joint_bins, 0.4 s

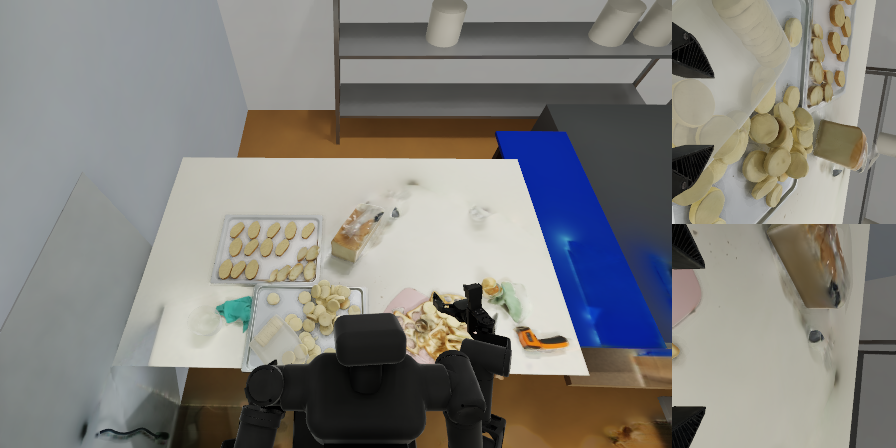R joints 25 -11 -32 -156 -3 72 43, 373 -325 199, 79 23 -57, 28 -96 -1, 108. L joints 78 11 13 -117 22 -26 -27, 123 263 65, 87 -30 -39, -25 -95 19, 60. Camera -116 47 1403, 53 3 -85, 2 -100 -2

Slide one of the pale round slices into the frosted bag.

128 128 128 128 128 128 128 255 125 147 116 137 132 120 145 139
